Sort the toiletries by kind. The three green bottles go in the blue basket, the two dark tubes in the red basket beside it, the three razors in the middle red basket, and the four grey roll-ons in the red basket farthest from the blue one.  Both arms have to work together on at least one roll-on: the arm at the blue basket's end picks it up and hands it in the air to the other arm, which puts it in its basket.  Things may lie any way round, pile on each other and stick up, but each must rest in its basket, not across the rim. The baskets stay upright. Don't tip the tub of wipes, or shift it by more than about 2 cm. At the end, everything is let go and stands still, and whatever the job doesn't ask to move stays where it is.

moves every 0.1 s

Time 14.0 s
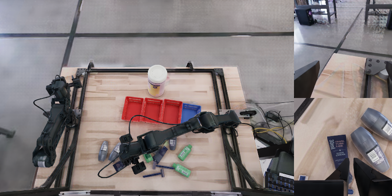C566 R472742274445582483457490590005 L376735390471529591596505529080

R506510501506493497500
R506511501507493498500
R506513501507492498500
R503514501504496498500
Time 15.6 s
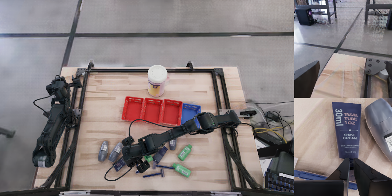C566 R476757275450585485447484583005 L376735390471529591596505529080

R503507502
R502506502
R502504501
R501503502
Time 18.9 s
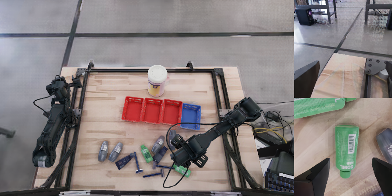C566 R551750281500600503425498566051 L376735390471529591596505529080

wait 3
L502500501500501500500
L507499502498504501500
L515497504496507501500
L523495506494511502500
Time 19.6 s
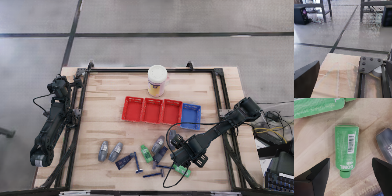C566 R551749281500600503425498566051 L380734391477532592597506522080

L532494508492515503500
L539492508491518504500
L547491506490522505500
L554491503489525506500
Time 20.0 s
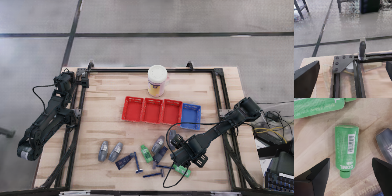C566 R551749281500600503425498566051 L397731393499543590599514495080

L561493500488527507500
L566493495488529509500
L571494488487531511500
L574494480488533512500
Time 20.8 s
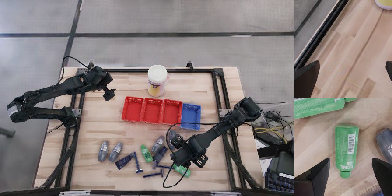C566 R551749281500600503425498566051 L453729373543578546546525415080

L565505433492537516500
L559507425493536516500
L550509418495536517500
L540511414496535517500
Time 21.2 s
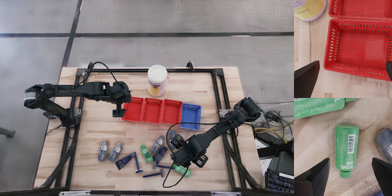C566 R551749281500600503425498566051 L474733343539591517493521403080

L529514412497534517500
L518515413499532516500
L509515416500531515500
L501516419500529514500
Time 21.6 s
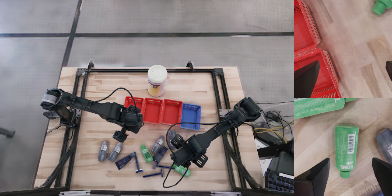C566 R551749281500600503425498566051 L480739308521598502448513416080

L494516426501526513500
L488515433501523511500
L486513443502520510500
L485512452502517508500
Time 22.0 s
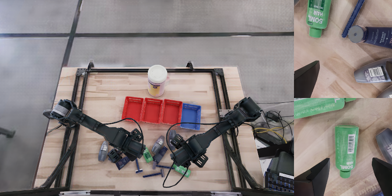C566 R551749281500600503425498566051 L475745283506600500423504436080

L486510462502513507500
L489507474501509505500
L493504486501506503500
L498502494
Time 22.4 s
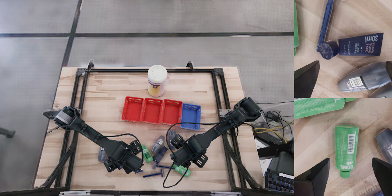C566 R551749281500600503425498566051 L471748274500600501416500445080

hold
hold
hold
hold
L503504500500499500484
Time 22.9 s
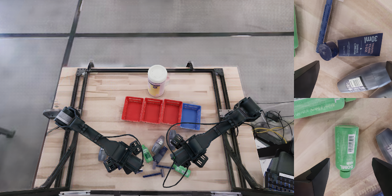C566 R551749281500600503425498566051 L472748274500600501416500446077

L505509499500499500484
L506510499500500500490
L505509499
L505509499
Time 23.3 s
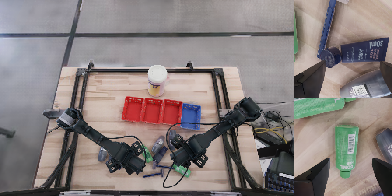C566 R551749281500600503425498566051 L474751273500600501416500445065

L504506499
L502506500
L500506500
L500506500
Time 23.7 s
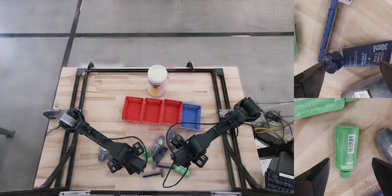C566 R551749281500600503425498566051 L474754273500600501416500445065

L500505500
L500505500
L500505500
L500504500
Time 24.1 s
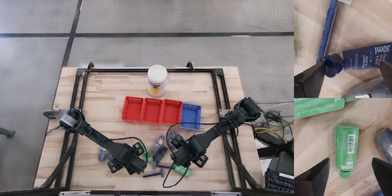C566 R551749281500600503425498566051 L474756273500600501416500445065

L500505500
L500504500
L499505500
L500504500
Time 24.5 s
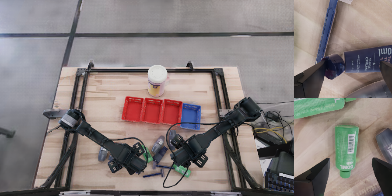C566 R551749281500600503425498566051 L474757273500600501416500445065

L500504500
L500504500
L499504500
L500504501
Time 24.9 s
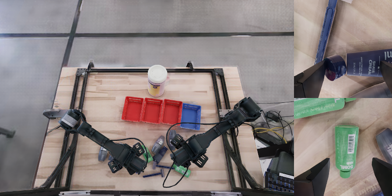C566 R551749281500600503425498566051 L474759273500600501416501445065

L500504500
L500504500
L500504500
L500503501500499500488
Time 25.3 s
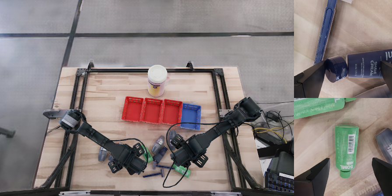C566 R551749281500600503425498566051 L474760273500600501416501446063

L500501500500499500488
L500501500500500500492
hold
hold
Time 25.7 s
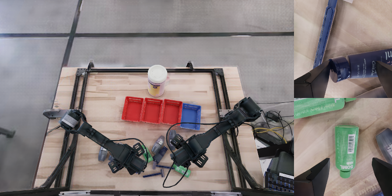C566 R551749281500600503425498566051 L474760273500600501416500445054

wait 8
L499501500500500500494
L498502499500500500494
L498501499500500500489
L499501499500500500491
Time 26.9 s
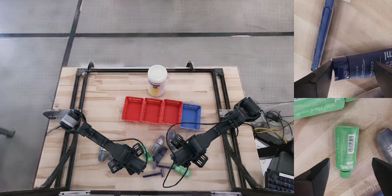C566 R551749281500600503425498566051 L474760273500600501416500445047

L500501500500500500494
hold
hold
hold
L500499500500500500514
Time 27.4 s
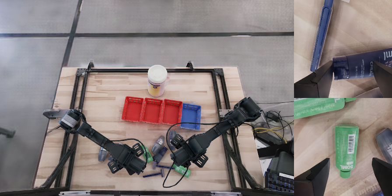C566 R551749281500600503425498566051 L474760273500600501416500445047

L500497500500500500508
L500491500
L499487500
L500485500
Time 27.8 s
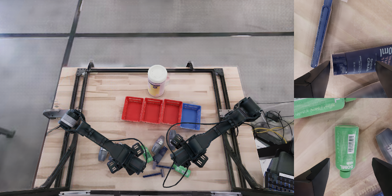C566 R551749281500600503425498566051 L473757273499600501416500445054

L498486498
L496486495
L494486495
L494487495
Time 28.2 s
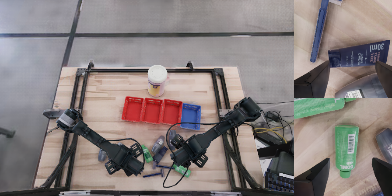C566 R551749281500600503425498566051 L471753271499600501416500446054

L497492498499477500500
L500497499499455500500
L502498500499443500500
L501498500498443500500
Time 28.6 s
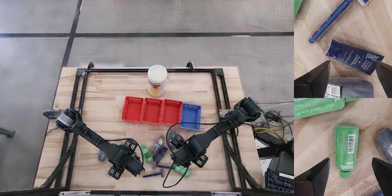C566 R551749281500600503425498566051 L471751271499600501461501408054

L501498500498444500500
L500499500498443501500
L501499500499443501500
L501499500499443501500
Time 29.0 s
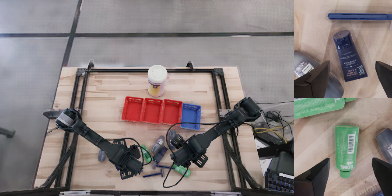C566 R551749281500600503425498566051 L471751272499600501537501407054

L501498500499466500500
L500499500499488500500
hold
L501498499
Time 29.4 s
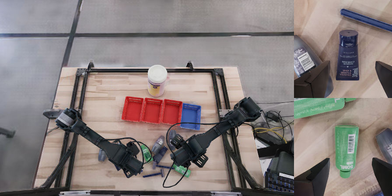C566 R551749281500600503425498566051 L471752272498600500555501416054

L501498499
L501498499
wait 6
R501506500500501500505 L499504501500500499494
R501512499500501500505 L497508501500500500494
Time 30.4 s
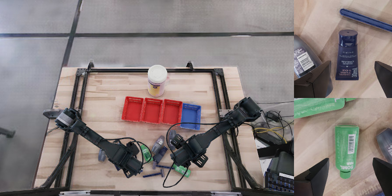C566 R552751281500600502426498567054 L471752272499600500555501416050

R502512499 L497507501
R501509499500501500500 L499508500
R501508499 L500513500
R501509498500502500500 L500516500
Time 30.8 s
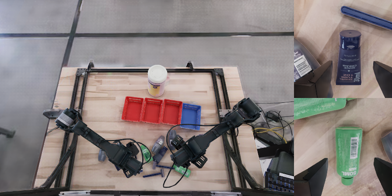C566 R552754281500600502426498568056 L471756272499600500555501416048

R501509498 L500514500
R501509499 L500512500
R501510500 L500511499
R500510501 L500510500
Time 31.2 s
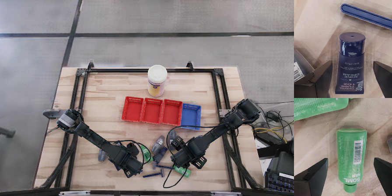C566 R552758281500600502427498569056 L471761272499600500555501416048

R500510500 L500508500
R500511500 L500506500
R500511500 L500504500
R500508500 L500503500
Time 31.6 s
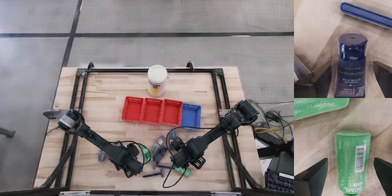C566 R552762281500600502427498569056 L471763272499600500555501416048

R500505500 L500503500
R500503500500500499466 L500502500500500500470
R500502501500500499466 L500502500500500500470
R500501500500500500478 L500501500500500500480
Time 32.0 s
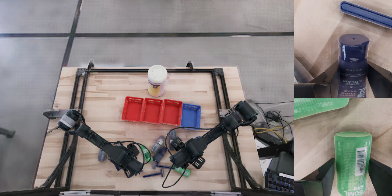C566 R552763281500600502427499569038 L471764272499600500555501416029

R501500500500500500485 L500501500501500500490
R501494500500499500485 L500495501501500500490
R500489500500500500485 L500488500500500499490
R500487500 L499487500
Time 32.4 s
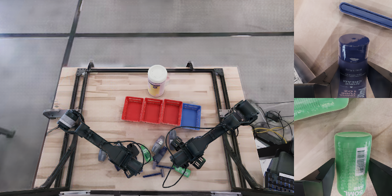C566 R552761281500600502427498569038 L470761272499600500555501416029

R500489500 L500486500
R500491500 L500486501
R499492499 L500485500
R499492500 L500485500
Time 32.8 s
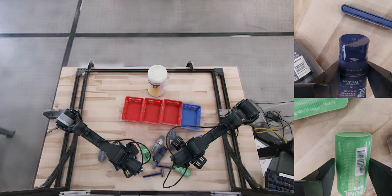C566 R552758281500600503427498569038 L470756272499600500555501416029

R499492500 L500484500
R500495500 L500489500
R500495499 L500489500
R500494500 L500487500
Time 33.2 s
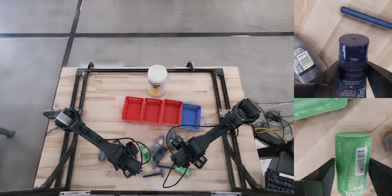C566 R552755281500600502427498569038 L471751272499600500555500416029

R500493500 L500486500
R500493500 L500487500
R500494499 L500489500
R499494500 L500489500
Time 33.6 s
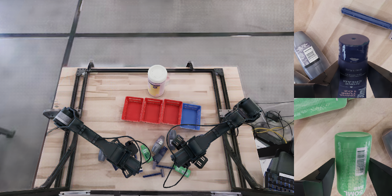C566 R552753281500600503427498569038 L470746272499600500555501416029

R499496500 L500492500
R500492499 L500489500
R500488500 L500486500
R500485499 L500484500
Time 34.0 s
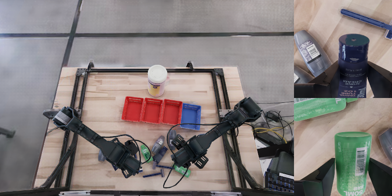C566 R552750281500600502427498569038 L470742272499600500555500416029

R500485500 L500485501
R500485500 L500484500
R500489500 L500490500
R500495500 L500495500
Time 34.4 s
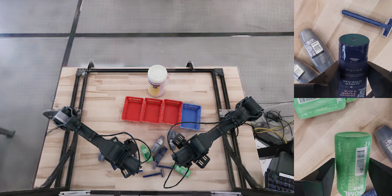C566 R552745281500600503427498569038 L470737272499600500555500416029

hold
hold
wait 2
R500500506500498500490
R500501511500496500490
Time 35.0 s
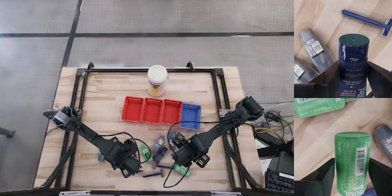C566 R552745282500600502426499568038 L470737272499600500555500416029

R500500515500496500490
R499500515500496500490
R499500510
R500500510500497500490
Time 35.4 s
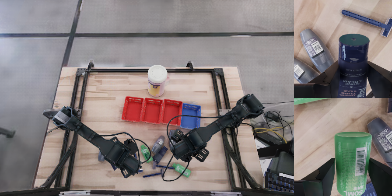C566 R552745287500600502423499564038 L470737272499600500555500416029

R501498513500496500490
R501498516501496500490
R501499515501495500490
R501499515500495500490
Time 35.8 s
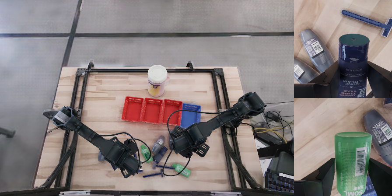C566 R552744293500600502420499560038 L470737272499600500555500416029

R501499515500495500490
R501498516501496500490
R501498512500497500490
R502499513500496500490
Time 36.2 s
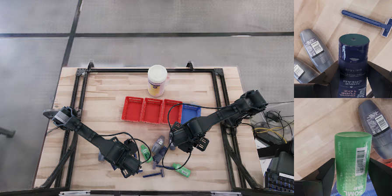C566 R553743298500600502417499555038 L470737272499600500555500416029

R503499514500495500490
R504499515501495500490
R504499514501496500490
R503499515500496500490
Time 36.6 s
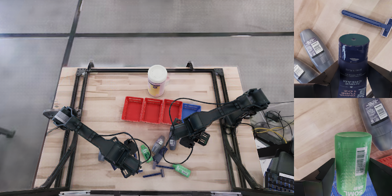C566 R554743303500600502413499550038 L470737272499600500555500416029

R503498515500495500490
R504499515500495500490
R503499512501496500490
R504500513501496500490
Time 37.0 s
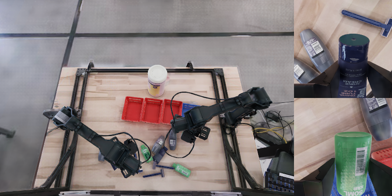C566 R555742309500600502411499545038 L470737272499600500555500416029

R505500513500495500490
R506500514500495500490
R506499514500495500490
R506499514501495500490
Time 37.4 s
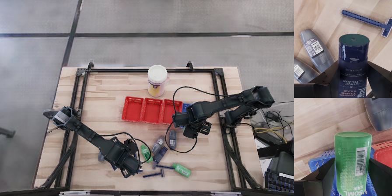C566 R557742314500600502408499539038 L470737272499600500555500416029

R506500514501495500490
R506500515500495500490
R505499512500496500490
R507501511500496500490
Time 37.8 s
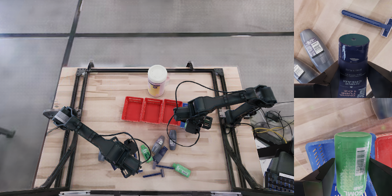C566 R559741320500600502406499533038 L470737272499600500555500416029

R508501511500495500490
R508502513501495500490
R508502513501494500490
R509502513501494500490
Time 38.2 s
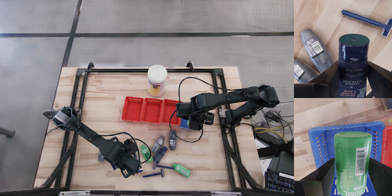C566 R562742324500600502403500526038 L470737272499600500555500416029

R506501510500496500490
R506503509500497500490
R508505509500496500490
R508506509500495499490
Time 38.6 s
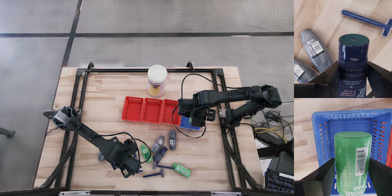C566 R565743328500600502402500521038 L470737272499600500555500416029

R506508507500496499490
R505510506501497500490
R503514503
R501515501
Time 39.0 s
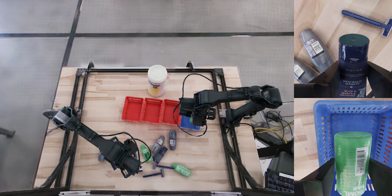C566 R567747330500600502402500517038 L470737272499600500555500416029

R500509501
R500509500
R500512500
R501516500
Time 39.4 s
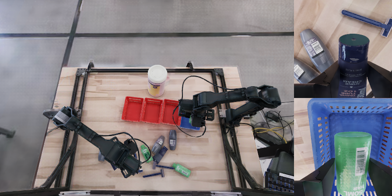C566 R567752330500600502402500517038 L470737272499600500555500416029

R500516500
R500515500
R500515501
R500513500
